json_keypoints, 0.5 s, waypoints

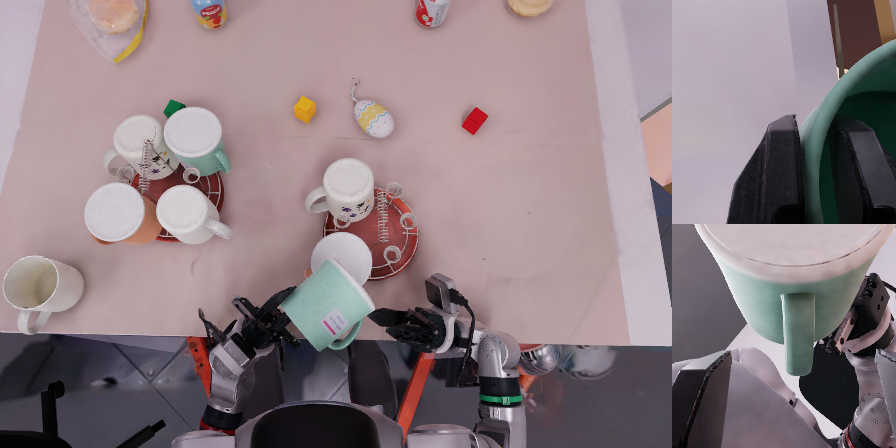R 164 -94 161, 12 88 45, 43 36 -82, 54. L 201 36 229, 46 -59 66, -73 -68 -10, 11. Camera 137 -5 853, 26 -3 -97, -2 -100 2
{"right": {"points": [149.6, -199.5, 106.1, 148.4, -107.1, 191.1, 180.5, -80.1, 130.0]}, "left": {"points": [145.1, 106.9, 150.4, 189.4, 25.0, 227.7, 212.2, 46.2, 230.7]}}

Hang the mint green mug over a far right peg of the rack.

{"right": {"points": [130.0, -142.3, 120.4, 129.8, -50.9, 206.6, 163.9, -24.1, 146.0]}, "left": {"points": [145.1, 106.5, 150.6, 193.5, 28.6, 228.6, 208.1, 42.1, 230.5]}}
